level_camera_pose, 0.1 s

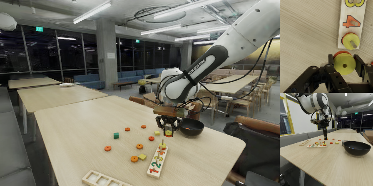R 151 387 653, 2 100 -1, -94 3 34, 37. Camera 482, 0 24 97, 100 1 0
R538597413502600499406503534037

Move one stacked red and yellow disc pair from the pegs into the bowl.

R545596421501600499405502533001
